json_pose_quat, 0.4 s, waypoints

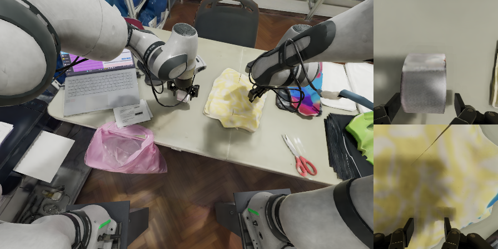R 487 -387 60, 0 0 -100, 45 -89 0, 49. L 520 -39 44, 0 0 -100, -36 -93 0, 81. Camera 71 -3 717, 41 -6 -91, -7 -100 3
{"right": {"position": [0.487, -0.387, 0.060], "rotation": [0.001, 0.973, 0.231, -0.002], "gripper": 0.049}, "left": {"position": [0.520, -0.039, 0.044], "rotation": [0.002, -0.983, 0.183, 0.000], "gripper": 0.081}}

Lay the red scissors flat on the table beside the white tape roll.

{"right": {"position": [0.478, -0.392, 0.099], "rotation": [0.001, 0.973, 0.231, -0.003]}, "left": {"position": [0.516, -0.036, 0.086], "rotation": [0.002, -0.983, 0.183, 0.001], "gripper": 0.080}}
